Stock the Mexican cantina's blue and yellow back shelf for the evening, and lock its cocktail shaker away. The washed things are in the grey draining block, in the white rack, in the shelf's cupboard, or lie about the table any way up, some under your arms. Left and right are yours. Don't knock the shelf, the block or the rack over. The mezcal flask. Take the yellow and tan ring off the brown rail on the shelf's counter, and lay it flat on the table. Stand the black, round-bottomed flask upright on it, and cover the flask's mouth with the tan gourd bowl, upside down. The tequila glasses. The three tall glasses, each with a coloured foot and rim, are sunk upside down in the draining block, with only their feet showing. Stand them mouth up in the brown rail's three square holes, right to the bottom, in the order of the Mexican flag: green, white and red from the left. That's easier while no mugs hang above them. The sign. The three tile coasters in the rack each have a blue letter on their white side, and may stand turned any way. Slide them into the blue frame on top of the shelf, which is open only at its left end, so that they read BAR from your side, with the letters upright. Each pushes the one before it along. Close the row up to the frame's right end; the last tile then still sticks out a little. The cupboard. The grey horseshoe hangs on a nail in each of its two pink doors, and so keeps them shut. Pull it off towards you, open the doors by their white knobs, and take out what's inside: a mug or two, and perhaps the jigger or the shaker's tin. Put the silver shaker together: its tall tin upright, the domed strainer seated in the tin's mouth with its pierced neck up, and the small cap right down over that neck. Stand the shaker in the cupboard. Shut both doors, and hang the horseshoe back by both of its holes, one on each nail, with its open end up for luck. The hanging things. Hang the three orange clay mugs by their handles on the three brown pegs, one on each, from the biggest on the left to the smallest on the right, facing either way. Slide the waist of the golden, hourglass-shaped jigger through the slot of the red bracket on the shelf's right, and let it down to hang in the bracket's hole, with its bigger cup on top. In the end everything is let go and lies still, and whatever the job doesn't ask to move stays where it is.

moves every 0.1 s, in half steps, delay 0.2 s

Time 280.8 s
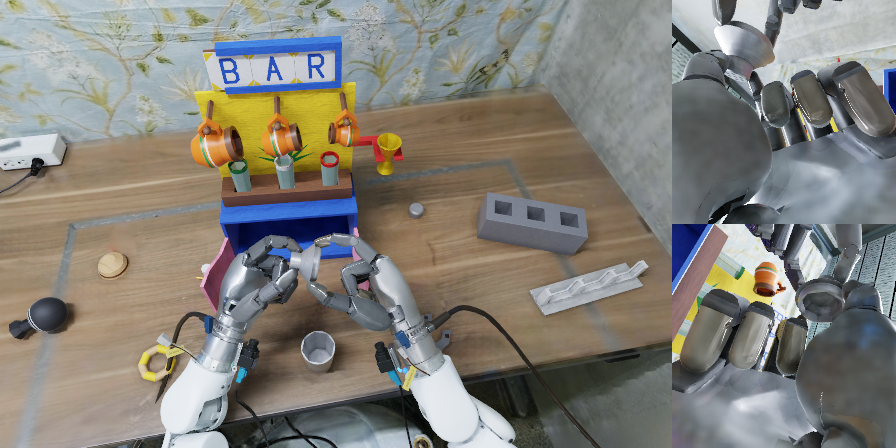C555 R489629327402480509488517402047e586642231 L482627328582444492514506599023e435642215

R521504499500500500520
R538508496
R555522509498500491500
R563534521495502487500
R549526519497502487500
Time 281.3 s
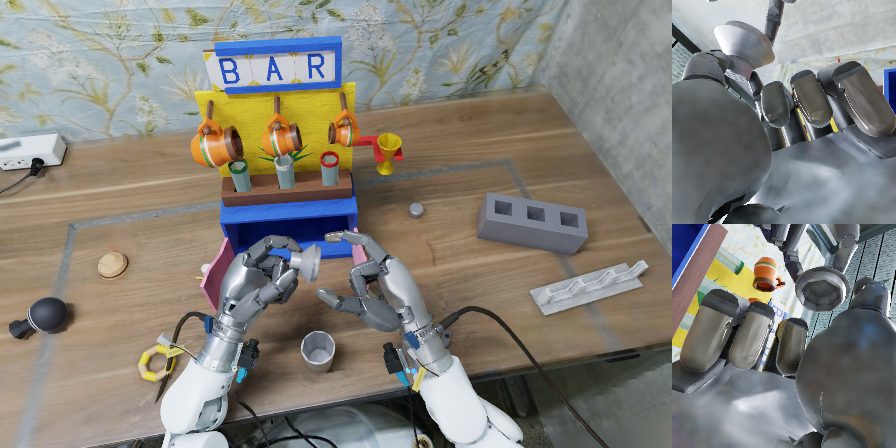C555 R495630327402480508488516402066e590640231 L482627328582444492514506599023e434642215

R534528530496502483500 L501510496502500511490
R533534544495500478500 L503520495501500521490
R539536554493502476500 L499522494500498525490
R538536556494502474500 L499520494500498525490
R537536556494502474500 L502520490500500525490
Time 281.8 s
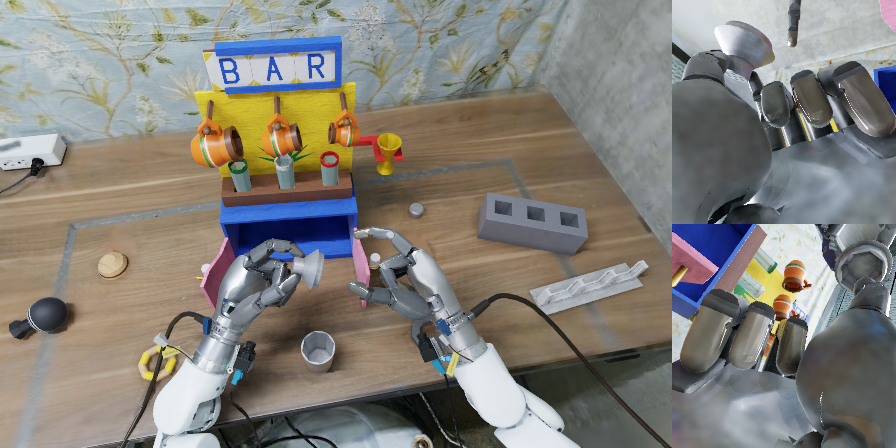C555 R505638336401496510489513401066e599636234 L483630327588454492513507599023e431641214

R537534554496502474500 L504520493500500525490
R537532554496502474500 L504520493500498525490
R538534556494502474500 L502522492500498525490
R538532556494502474500 L502520490500498525490
R537532556494502474500 L502520492500498525490
